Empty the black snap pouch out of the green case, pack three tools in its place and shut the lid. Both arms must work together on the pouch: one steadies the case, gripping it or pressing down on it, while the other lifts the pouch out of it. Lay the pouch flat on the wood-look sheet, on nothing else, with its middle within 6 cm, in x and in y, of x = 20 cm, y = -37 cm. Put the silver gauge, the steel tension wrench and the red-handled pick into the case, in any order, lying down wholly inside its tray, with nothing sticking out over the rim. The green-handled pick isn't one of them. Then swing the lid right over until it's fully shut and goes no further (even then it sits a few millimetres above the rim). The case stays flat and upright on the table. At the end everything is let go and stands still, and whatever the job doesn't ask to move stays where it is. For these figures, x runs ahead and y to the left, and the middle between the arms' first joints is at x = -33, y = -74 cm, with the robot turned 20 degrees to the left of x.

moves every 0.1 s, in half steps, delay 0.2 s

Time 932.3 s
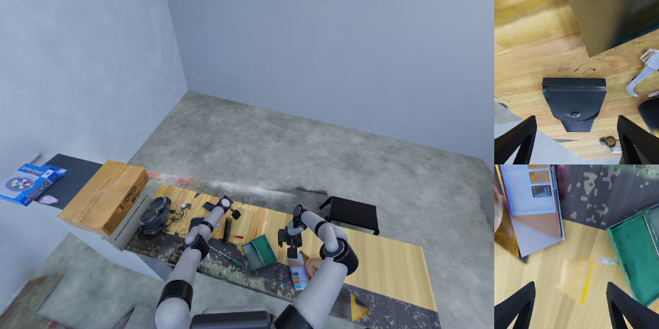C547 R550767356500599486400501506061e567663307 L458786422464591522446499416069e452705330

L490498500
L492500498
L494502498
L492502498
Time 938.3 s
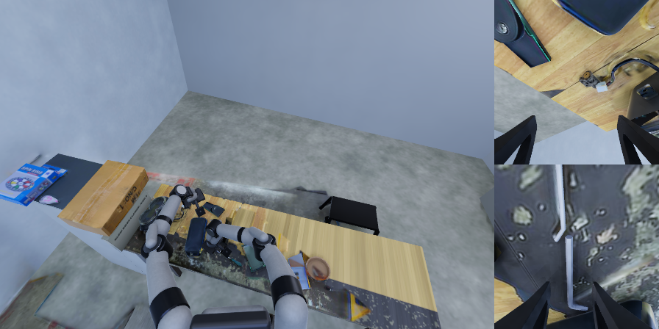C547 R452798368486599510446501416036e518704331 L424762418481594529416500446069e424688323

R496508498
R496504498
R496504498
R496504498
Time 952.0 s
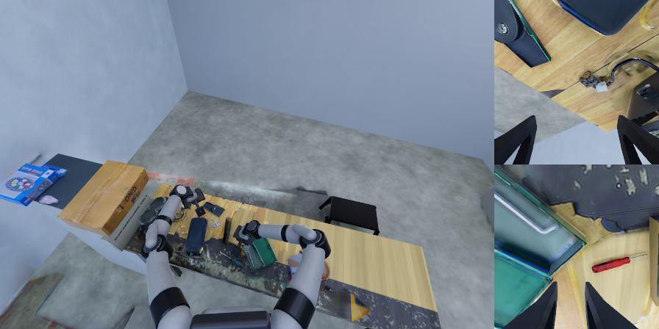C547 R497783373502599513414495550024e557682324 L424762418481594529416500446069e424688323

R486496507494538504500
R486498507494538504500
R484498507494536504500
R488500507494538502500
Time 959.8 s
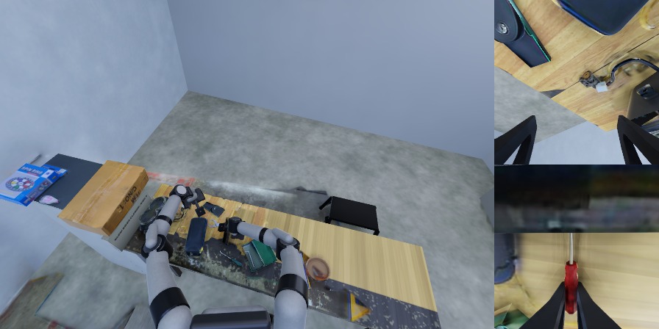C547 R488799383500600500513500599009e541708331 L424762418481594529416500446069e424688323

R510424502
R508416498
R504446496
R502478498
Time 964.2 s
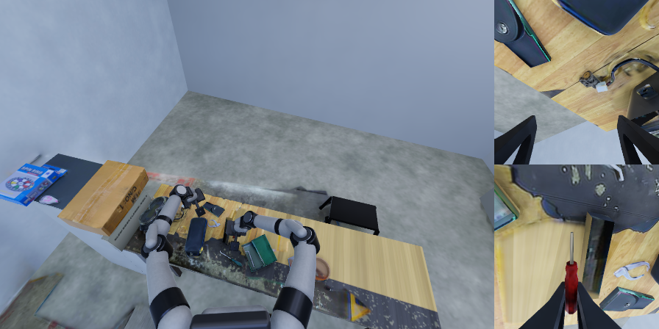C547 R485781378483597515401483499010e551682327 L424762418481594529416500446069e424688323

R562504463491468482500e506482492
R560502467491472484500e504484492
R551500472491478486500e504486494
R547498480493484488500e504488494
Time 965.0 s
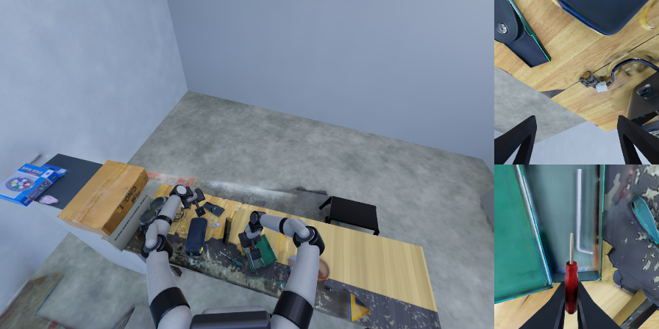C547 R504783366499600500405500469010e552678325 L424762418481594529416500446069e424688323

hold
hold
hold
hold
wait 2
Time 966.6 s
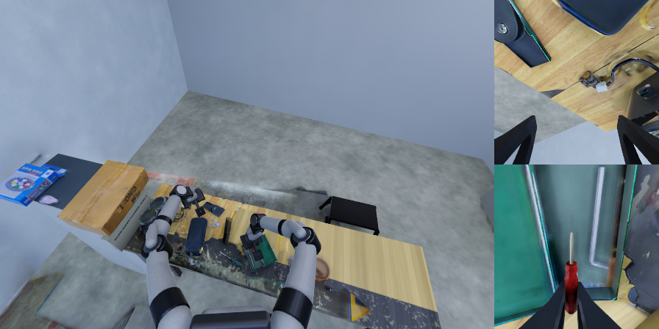C547 R506792367501600500406501465010e551684327 L424762418481594529416500446069e424688323

R496516506
R496518504
R496516504
R496514504
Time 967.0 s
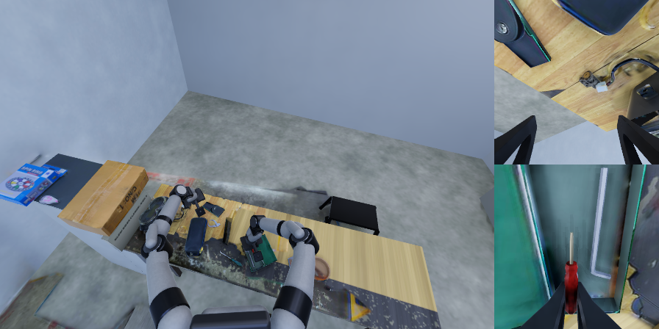C547 R506795366501600499406501465010e550686327 L424762418481594529416500446069e424688323

R496514504
R496514504
R496510504
R498506504502502502514
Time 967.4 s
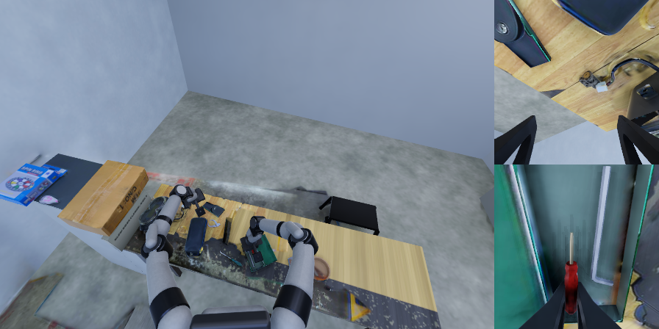C547 R506797366501600499406501465010e550687328 L424762418481594529416500446069e424688323

R496504504502502502509
R496504502
R496502502
R496502502
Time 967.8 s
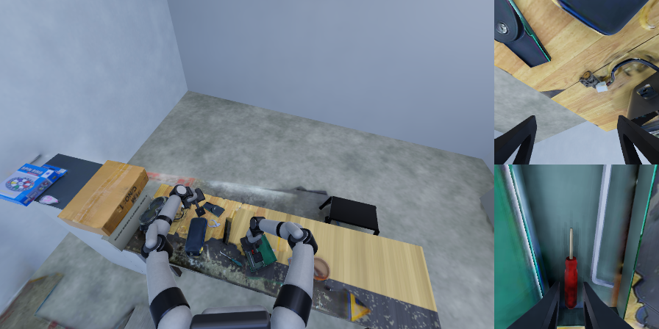C547 R505797367501600500406501465019e550688328 L424762418481594529416500446069e424688323

R498504502
R498502502
R498502502
R496502502
R496502502
R496502502
R498502502
R498502502
hold
R496502502
R496502500
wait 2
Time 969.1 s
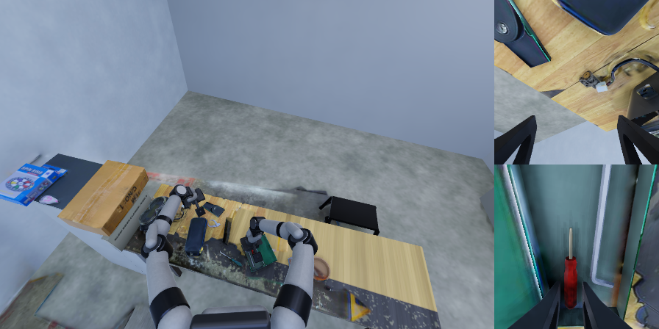C547 R505798367501600500406501465019e550688328 L424762418481594529416500446069e424688323

R500480502
R500458502
R504438504
R510430506
R520432505
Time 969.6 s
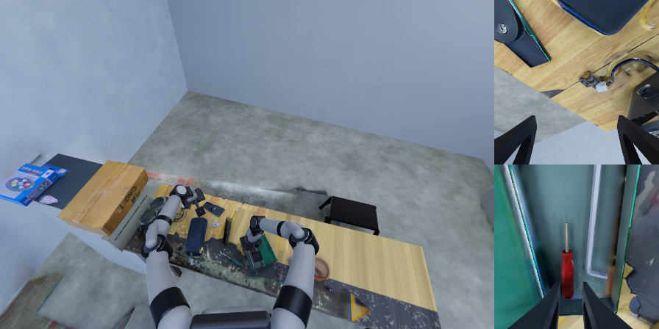C547 R505792367499600500406499466019e551684327 L424762418481594529416500446069e424688323

R526432505
R540448502496496510516
R548466498491490524516
R560486495489492526528
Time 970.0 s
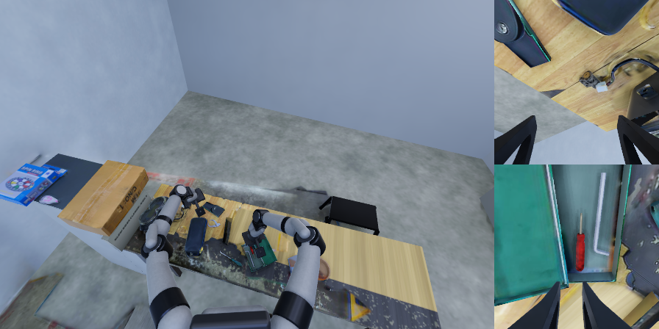C547 R509780367498600499406497465025e555677323 L424762418481594529416500446069e424688323

R557498489487494521520
R543500490489494518511
R520498497495496512500
R518498499496498508518
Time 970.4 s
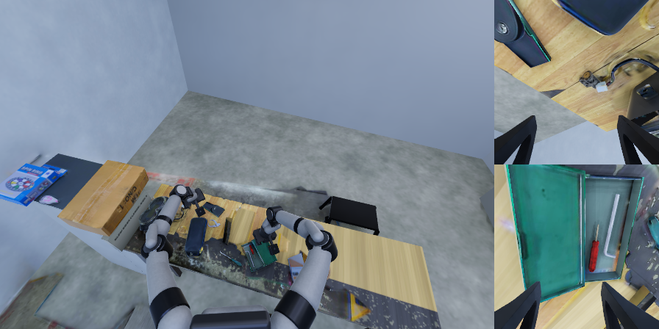C547 R519778366482598491411479459053e562677320 L424762418481594529416500446069e424688323

R520498499496498510518
R524498499496498510510
R524500499496500506500
R516498499498500506500
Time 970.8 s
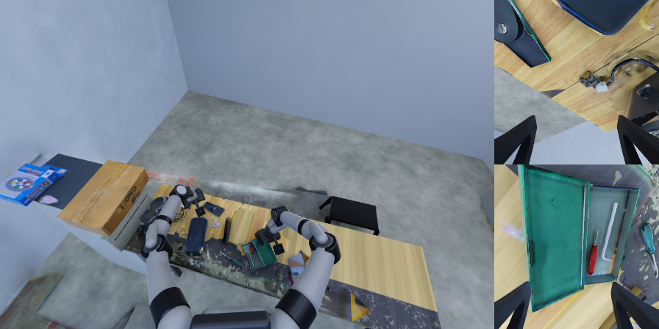C547 R522778365476596488413473458070e565679319 L424762418481594529416500446069e424688323

R512498501498498506500e520518495
R512498501498498506500e522522495
R512502493496498506500
R511502488494498504500
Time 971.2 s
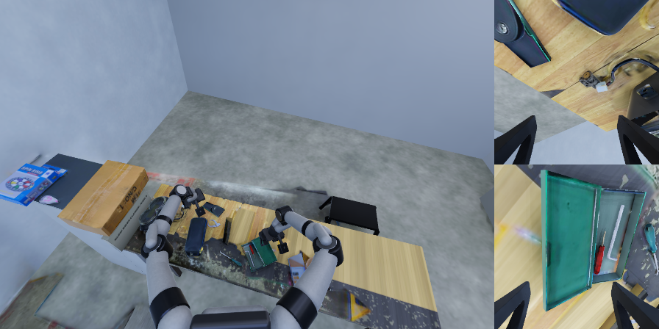C547 R526777367472595488415469458070e568681318 L424762418481594529416500446069e424688323

R506500494
Re508510498
Re510508496
R504502498
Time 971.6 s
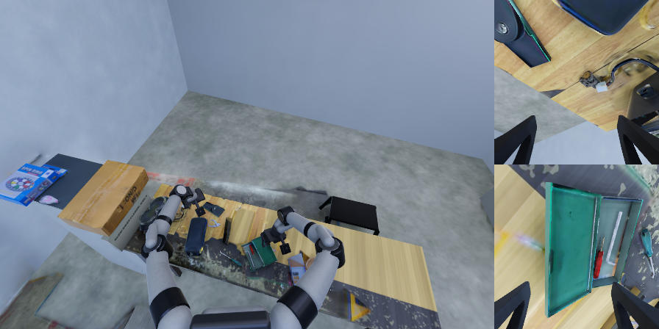C547 R527777365470594485416466458070e569683318 L424762418481594529416500446069e424688323

R506504496
R504502496
R504500498
R504500498
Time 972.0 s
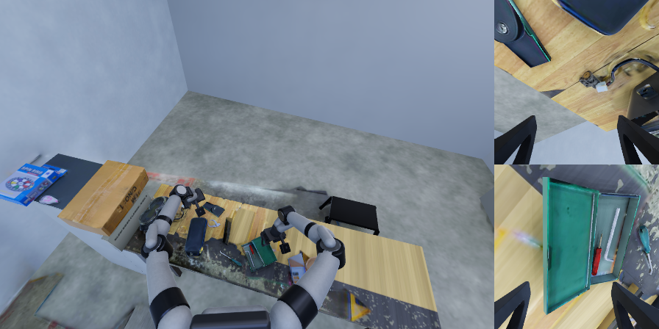C547 R527777365469594484416466458070e570684318 L424762418481594529416500446069e424688323

R504500498
R504500498
R504500498
R504500498
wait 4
L502500502e500500500
L508504506502496500500e502504502
L515506513504490498500e504506502
L523510515506482496500e508508504
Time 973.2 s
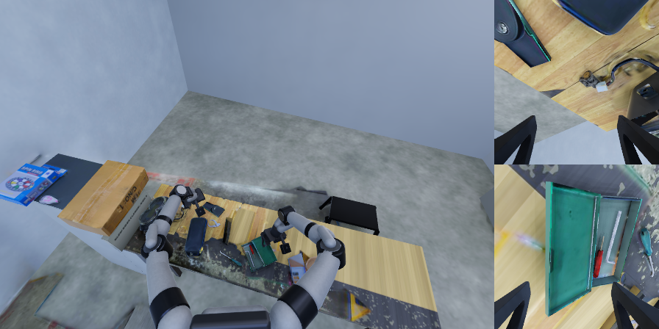C547 R527778365470594484416466458070e570684318 L424762419481594529417500445069e424688323

L537520514506480494500e510512504
L545526512506478496500e512516507
L548528510504472494500e514518507
L548534502502468492500e516520507
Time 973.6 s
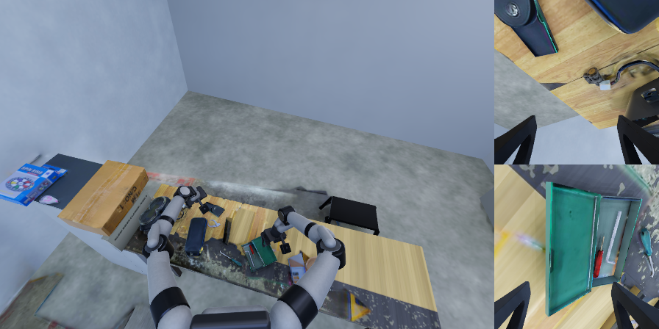C547 R527778365470594484416466458070e570684318 L428763423478592532427506432069e425690323

L548538492500466492500e516520507
L547542482496464492500e514520507
L547544474494462492500e516520505
L546544464492462492500e516520505
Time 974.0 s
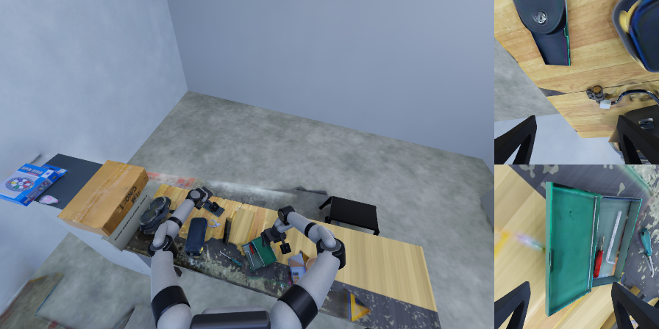C547 R527778365470594484416466458070e570684318 L435769422475593527447510416069e428693325

L546546456490464494500e514520505
L542542454488466493500e514518505
L540540452486470493500e514516505
L536536452488474495500e512514503
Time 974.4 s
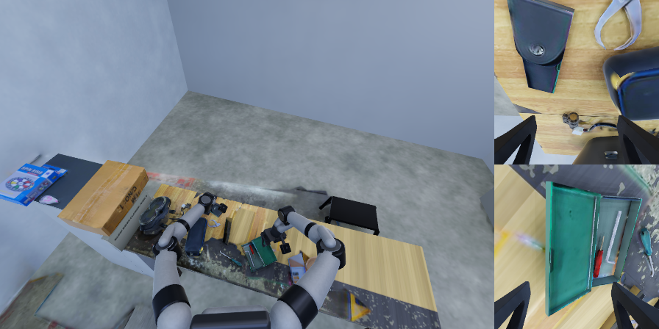C547 R527778365470594484416466458070e570684318 L442777415474595515473508404069e430697325

L532530457490478496500e510512502
L526524465490484496500e508510502
L517514479494492498500e506506502
L513508489e504504500
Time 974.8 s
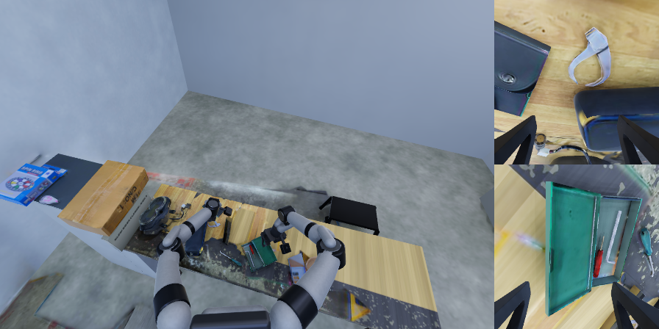C547 R527778365470594484416466458070e570684318 L447782408475597505488502401069e432699326

L510504494
L508502496
L508502496
L506502496
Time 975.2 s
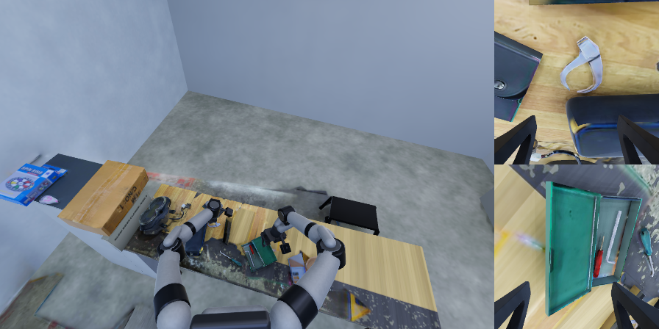C547 R527778365470594484416466458070e570684318 L448783406475597503491501400069e432699326

L506502496
L506502496
L506502496
L506502496
L506502496
L504502498
L504502498
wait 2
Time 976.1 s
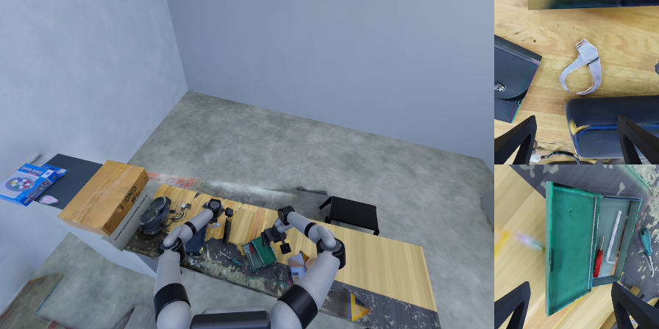C547 R527778365470594484416466458070e570684318 L448783406475597503491501400069e432700326

R510502504 L500514498
R522502509 L498526496
R524504509 L498530496
R528504509e518522495 L494526500
R522504507e520526493 L494520504
R520508501 L496518504
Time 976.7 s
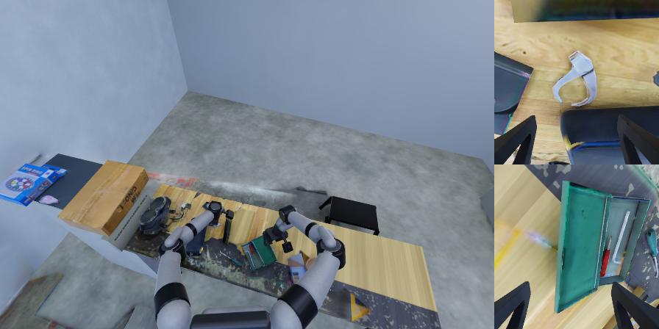C547 R531778368471595485416468457070e571685318 L448789404476597502491499400069e433702326

R514510493 L498518504
R512506499 L496516504
R512502503e514520495 L498514504
R514502505e516526495 L498510506
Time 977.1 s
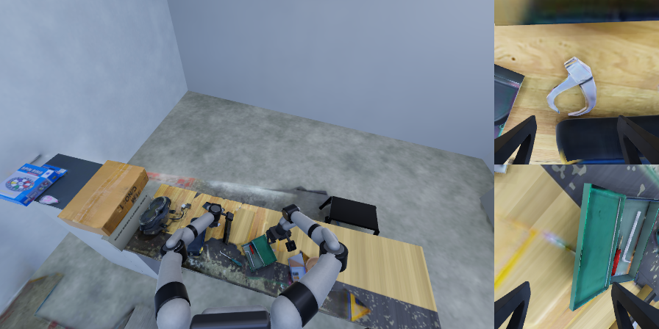C547 R534778368471595485416467457070e573688317 L448792404475597501491499400069e434704326

R514506497 L498510506
R508510490 L498508506
R504504496 L498508506
R508502500 L498508506
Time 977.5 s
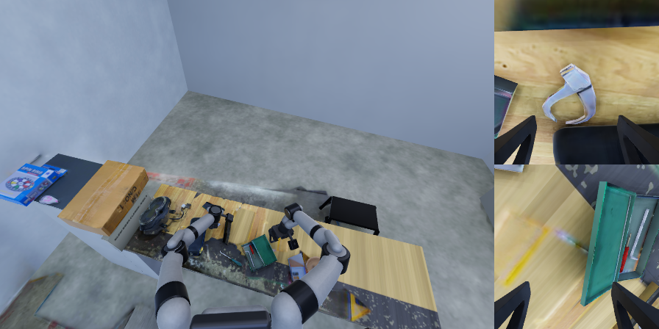C547 R537779370471595485416468457070e575691317 L448795403475597501491499400069e434706326

R504502498e512520495 L498504508
R504504496 L498504508
R500508492 L498504508
R498506494 L498504506
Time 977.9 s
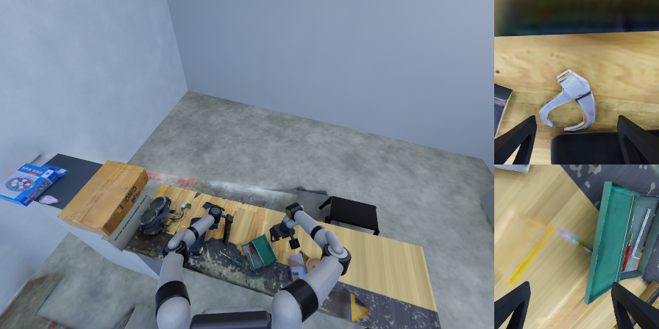C547 R539778371471595485416467458070e576693316 L447797403475597501491499400069e434707326

R498502496 L498506506
R498500496 L498506508
R498500496e508514494 L498506508
R498500496e510516494 L500506508
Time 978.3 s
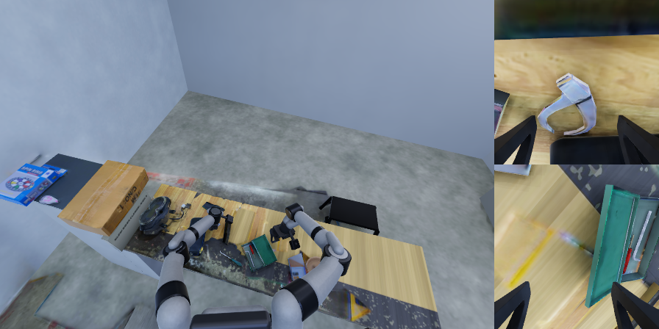C547 R539779370471595485416467458070e577694316 L447798403475597501491499400069e435707326

R500506496 L500506508
R502508494 L500508504
R500506496 L498508502
R500504496 L498508502
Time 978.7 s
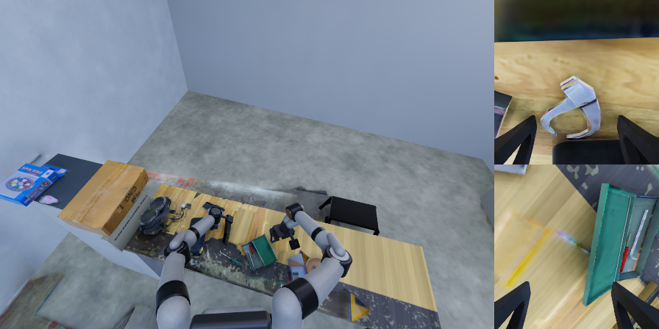C547 R538778370470594484416466458070e577696316 L447799404475597502491500400069e436708326

R500502496 L498508502
R500502496 L498508502
R498504496 L498508500
R498502496 L498508500
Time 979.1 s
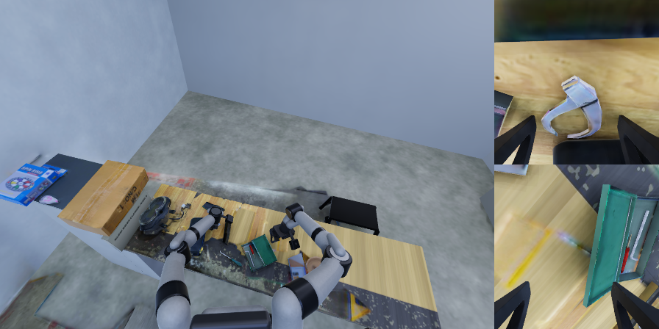C547 R539779370470594485416467458070e577696316 L447799404475597502491500400070e436708326

R498502496 L498508500
R498502496 L498506500
R500502496 L498506502
R500504496 L498506502
L498508500
L498508500
L498508500
L498502502
L498498504
L496498504
L496500504
L498500504500500500495
L498500504500500500495
L496498504500500500492
L498500502500500500492
L498498502500500500492
L498500502502500500492
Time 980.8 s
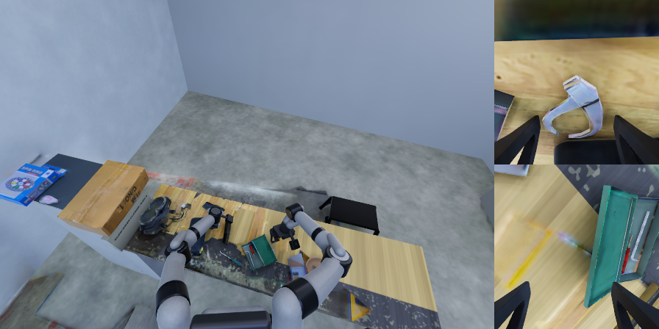C547 R539779370470594485416467458070e577696316 L447799404475597502491500400059e436708326

L498498504502500500492
L496498504500500500492
L498500502500500500492
L496500502502500500495
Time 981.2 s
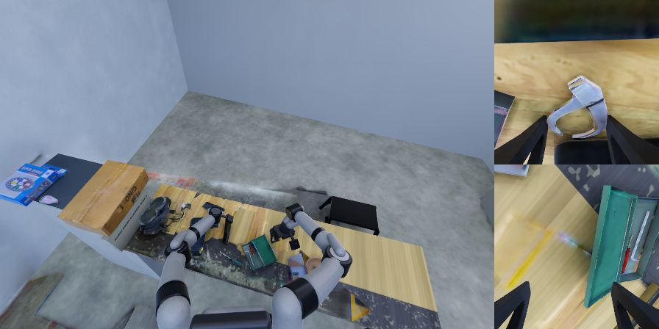C547 R539779370470594485416467458070e577696316 L447799404475597502491500400049e436708326

L496500504502500500495
L498492504500500500506
L500484502
L502474502
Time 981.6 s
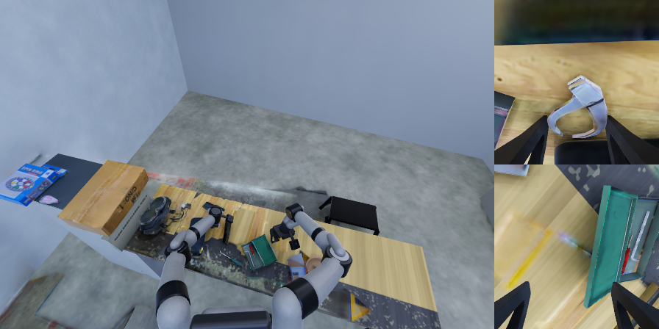C547 R539779370470594485416467458070e577696316 L448799404475597502491500400049e436708326

L504470500
L500464506
L496470504
L498472502
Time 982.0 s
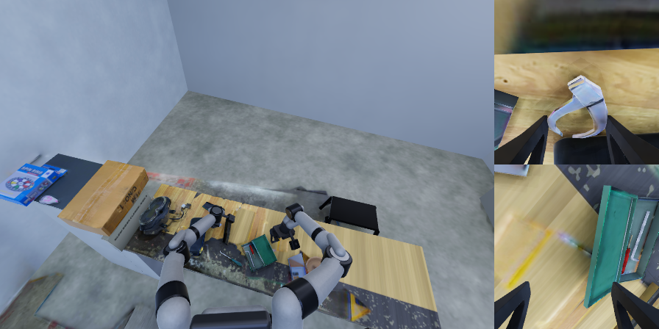C547 R539779370470594485416467458070e577696316 L450795403476597501490499400049e435706326

L496470502
L496466504
L496464504
L498466502
